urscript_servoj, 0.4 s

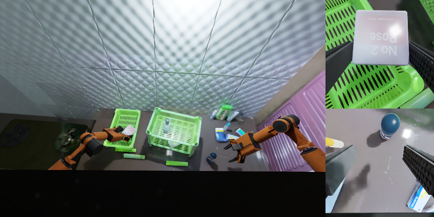R joints 120 -44 -122 -93 68 93 -70, 309 -365 159, -3 26 -96, 99 11 -1, 63. L joints -82 -77 125 -104 -5 55 -1, 466 229 98, 47 -34 -81, -59 -81 0, 68. Torso joints 197. Base. Camera 57 0 944, 59 0 -81, 1 -100 0
servoj([2.0989, -0.7665, -2.1246, -1.6291, 1.1856, 1.6266, -1.2290]) # right
rq_move(35) # right
servoj([-1.4393, -1.3474, 2.1902, -1.8101, -0.0923, 0.9522, -0.0250]) # left
rq_move(17) # left
set_torso([0.197])
set_base([0.000, 0.000, 0.0000])

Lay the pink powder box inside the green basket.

servoj([2.1052, -0.7329, -2.1085, -1.4819, 1.2009, 1.5714, -1.2974]) # right
rq_move(40) # right
servoj([-1.5479, -1.3981, 2.1412, -1.6840, -0.0935, 0.9758, -0.0778]) # left
rq_move(29) # left
set_base([0.000, 0.000, -0.0002])
